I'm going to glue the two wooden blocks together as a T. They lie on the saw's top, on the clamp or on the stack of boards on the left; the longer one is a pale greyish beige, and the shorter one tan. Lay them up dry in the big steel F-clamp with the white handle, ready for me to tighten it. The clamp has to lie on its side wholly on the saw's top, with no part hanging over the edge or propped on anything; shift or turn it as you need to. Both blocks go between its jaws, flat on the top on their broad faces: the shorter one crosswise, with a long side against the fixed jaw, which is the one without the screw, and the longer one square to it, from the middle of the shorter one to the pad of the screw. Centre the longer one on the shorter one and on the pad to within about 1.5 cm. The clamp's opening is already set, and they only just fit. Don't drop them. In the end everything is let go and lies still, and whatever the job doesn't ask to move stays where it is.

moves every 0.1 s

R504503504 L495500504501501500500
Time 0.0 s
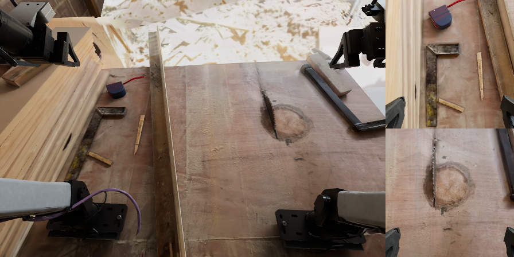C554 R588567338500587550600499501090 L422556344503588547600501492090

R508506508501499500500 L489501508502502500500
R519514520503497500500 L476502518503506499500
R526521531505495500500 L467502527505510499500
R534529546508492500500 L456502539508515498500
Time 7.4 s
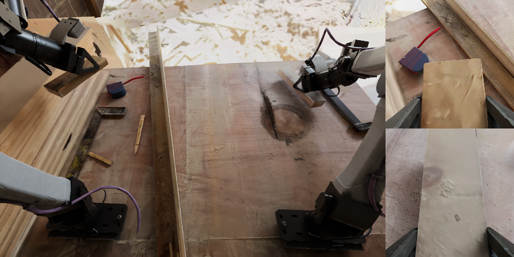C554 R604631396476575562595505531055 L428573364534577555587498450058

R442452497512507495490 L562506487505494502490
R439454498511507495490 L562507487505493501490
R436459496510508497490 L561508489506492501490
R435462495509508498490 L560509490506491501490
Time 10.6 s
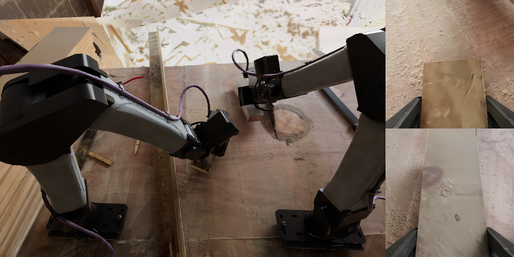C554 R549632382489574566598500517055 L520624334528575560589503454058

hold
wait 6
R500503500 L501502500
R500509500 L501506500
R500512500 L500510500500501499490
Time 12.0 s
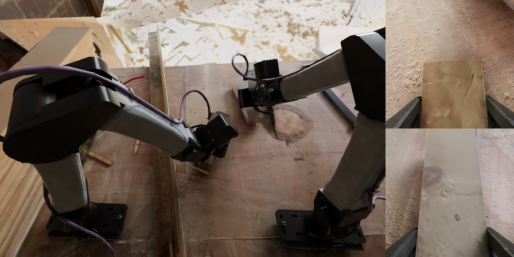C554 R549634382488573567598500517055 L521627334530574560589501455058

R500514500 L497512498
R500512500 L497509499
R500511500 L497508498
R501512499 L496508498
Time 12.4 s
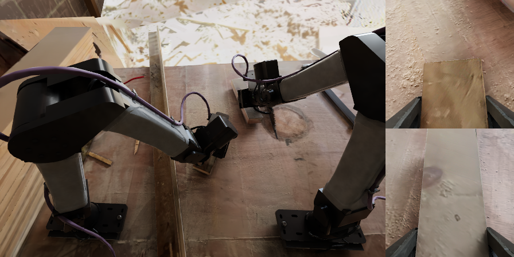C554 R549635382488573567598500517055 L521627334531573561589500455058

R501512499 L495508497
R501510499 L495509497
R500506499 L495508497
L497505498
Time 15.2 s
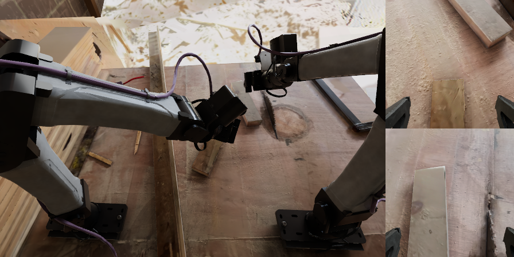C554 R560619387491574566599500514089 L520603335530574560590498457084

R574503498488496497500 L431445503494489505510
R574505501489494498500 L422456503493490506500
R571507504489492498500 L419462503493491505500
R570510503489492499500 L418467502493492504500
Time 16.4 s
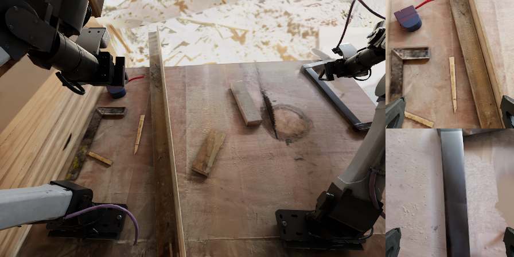C554 R636625398497587549599496514089 L444568344503585553600501492089

R510523491492494505500 L443468496496503501500
R504517492494495504500 L451472497496504501500
R497511492496496504500 L465479496496506501500
R495507493497497504500 L473481497497506500500
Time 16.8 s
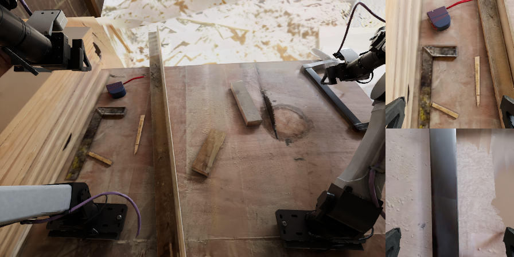C554 R639629397496589546599497516089 L425560345500587549600502497089

R495506494497497504500 L485486496499506500500
R495506495498498504500 L491488496500505500500
R496506495498498504500 L499490496501505500500
R495507494498498504500 L501490498502504499500
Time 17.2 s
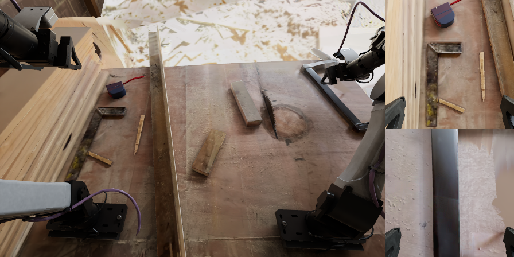C554 R638629397494589545598497517089 L422559344501589546600502494089

R496507495498498504500 L501491499503503499500
R497505496498499503500 L501491500503502500500
R498504498 L501491501503501500500
L501491501503501500500
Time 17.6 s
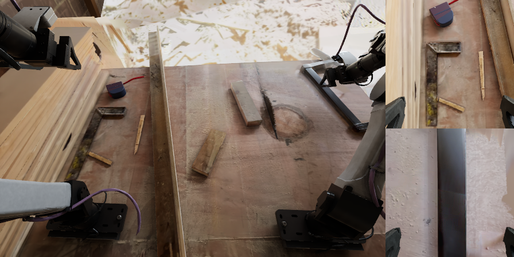C554 R637631395491590543598501518089 L421558344502589546600502493089

R500497501 L501492501503501500500
R501496502 L501495500
R501497501 L501497499
R501497501 L500497499
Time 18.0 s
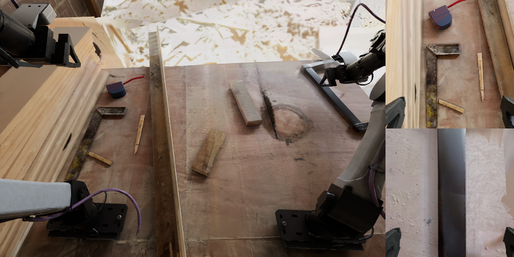C554 R637630395491590543598501518089 L422557344502588547600501492089

L500498499
L500498499
L500498499
hold
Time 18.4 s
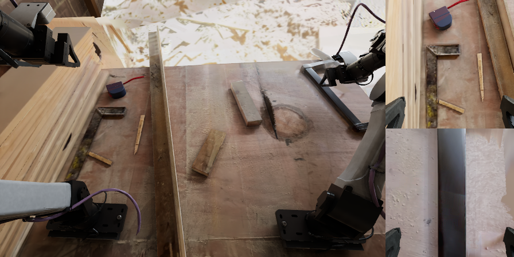C554 R637630396491590543598501518089 L422556344502588548600502492089

hold
hold
hold
R499504502500500499477
R498508504500499499477
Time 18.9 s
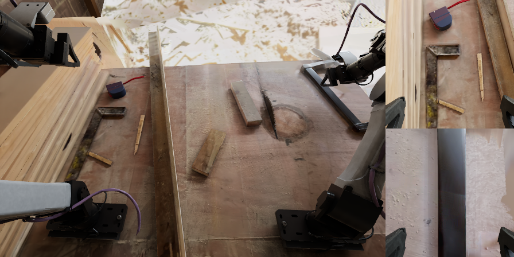C554 R637630396491590544598501518073 L422556344502588548600502492089

R497516507500499499487
R497525508
R497532508
R495536508
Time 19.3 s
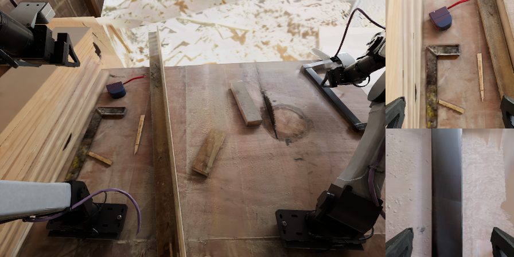C554 R638634398492589545598500519067 L422556344502588548600502492089

R494530507
R494523505
R496516503
R497513501
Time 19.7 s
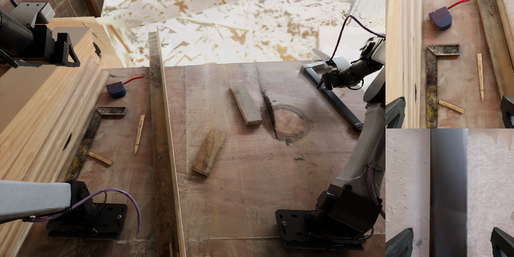C554 R638638399491589545598500520067 L422556344502588548600502492089

R497513500498501500482
R496513499498501500482
R496513499498501500490
R496513498
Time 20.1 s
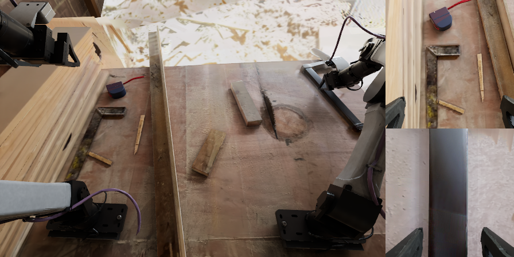C554 R637639399491589545598500519050 L422556344502588548600502492089

R497510499
R498507499
R499505499499501500460
R500503499499500500460
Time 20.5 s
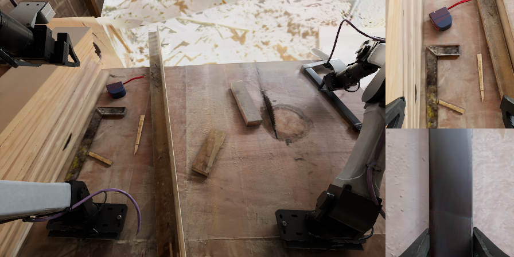C554 R637641399492589544598499519032 L422556344502588548600502492089

R500500499500500501468
R499500499499500501468
R499500499499500501468
hold
hold
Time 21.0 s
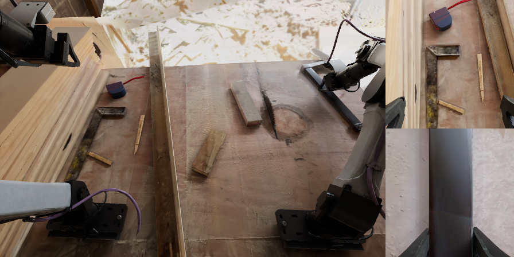C554 R637641399492589544598499519032 L422556344502588548600502492089

hold
hold
R495499496
R492498492
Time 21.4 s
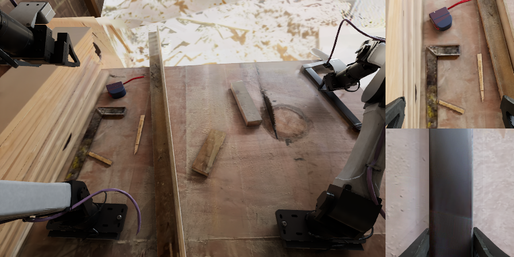C554 R637641399492590544598499519032 L422556344502588548600502492089

R480498482
R470496473
R458496463498501502490
R451496457496500503490
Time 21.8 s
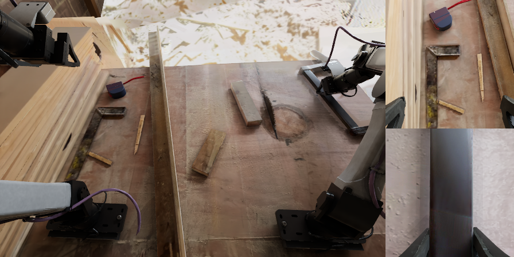C554 R632641394495588548599496517032 L422556344502588548600502492089

R447497455495500503490
R447496457496499503490
R449496459496499503490
R451496461497498503490
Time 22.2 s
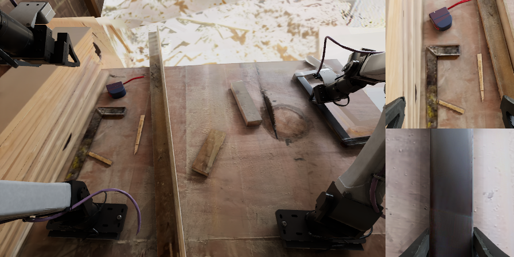C554 R620641383496589546599496515032 L422556344502588548600502492089

R456497466497498503490
R500500500500500500490
R500500500500500500490
R504500505
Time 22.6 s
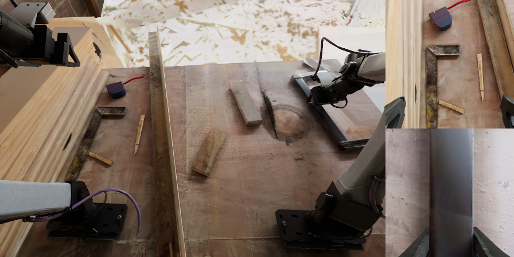C554 R618641381496589545599497514032 L422556344502588548600502492089

R501500503
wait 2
R497499499
R493498497
R489498493501499501490
R485497489
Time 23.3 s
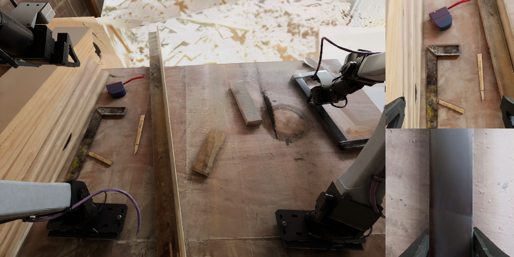C554 R618641381497589545599497514032 L422556344502588548600502492089

R481497485
R476497482499498502490
R473497480497498503490
R472498478496497504490
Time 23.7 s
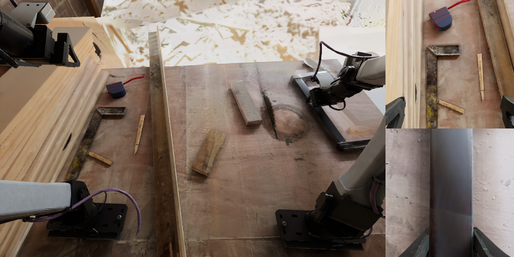C554 R617641380498587549599495513032 L422556344502588548600502492089

R472498479495497504490
R473499479495497504490
R475499481495497504490
R477499482495497504490
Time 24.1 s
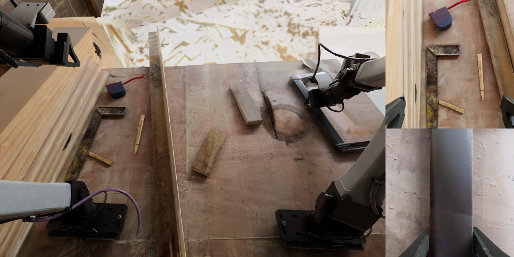C554 R615641379498587549599495512032 L422556344502588548600502492089

R478498483495497504490
R479499483495496504490
R478499484495496504490
R479499484495496504490
R480499485495497503490
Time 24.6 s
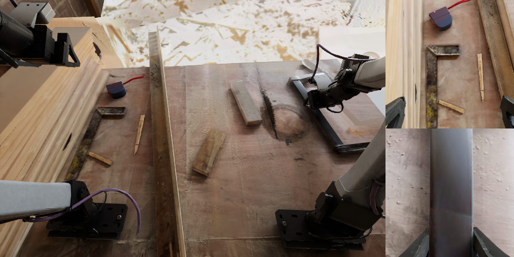C554 R613641377497587549599496513032 L422556344502588548600502492089

R484499489495497503490
R489499492496498503490
R494499496498498503490
R496499497499499503490
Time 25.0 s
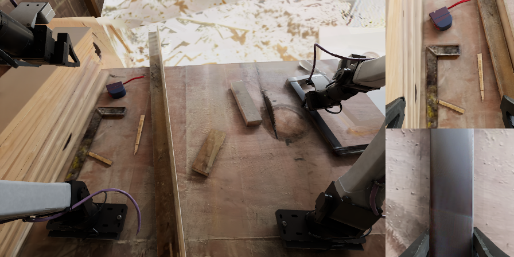C554 R611641375496589546599497515032 L422556344502588548600502492089

R497499498
R497499499
R497499500
R498499501
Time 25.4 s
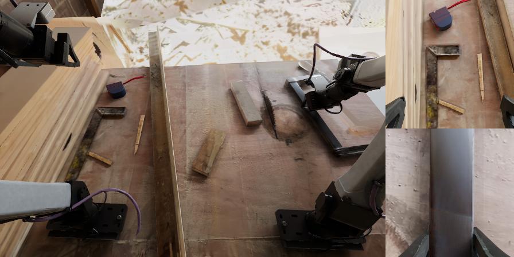C554 R610641374496589545599497515032 L422556344502588548600502492089

R498499501
R499498502
R499499502
R499498502
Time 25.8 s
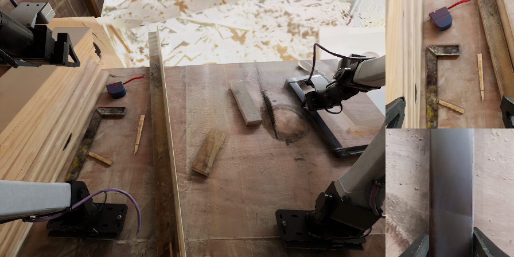C554 R610641374495590544599497516032 L422556344502588548600502492089

R499498502
R499498503
R499498503501500501524
R499499503501500501524
R500499503502500501522
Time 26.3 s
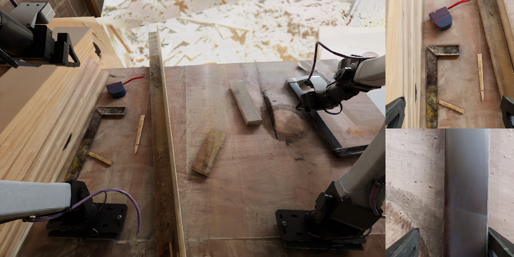C554 R607641373489590543598505517055 L422556344502588548600502492089

R510499506503502494500
R511499506502501493500
R511499506502501493500
R510493505502501493500
R510487504502501494500
R509470504501502494500
R508453503501504494500
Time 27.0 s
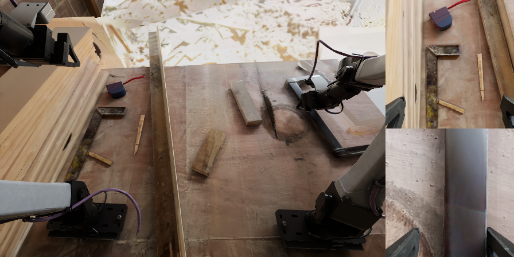C554 R607638372488590542599505516056 L422556344502588548600502492089

R498441501502507494534
R488439497502510495534
R472457487500514495519
R463476480498517494500
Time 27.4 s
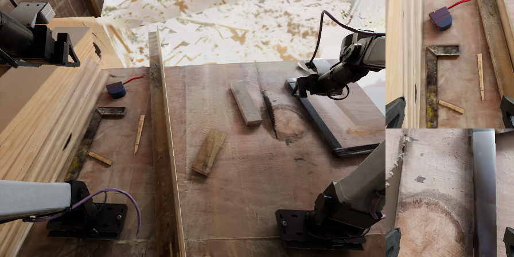C554 R595621371489589545599506513089 L422556344502588548600502492089

R453494472496520494500
R450502470496522493500
R452501474499524493500
R454498478501525492500
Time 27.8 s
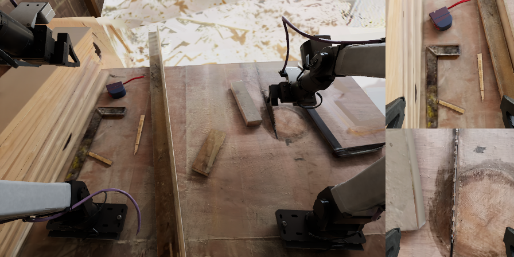C554 R570621359492592538600507504089 L422556344502588548600502492089

R455496481503526492500
R454496482504527493500
R454497481504528493500
R454496482504528493500
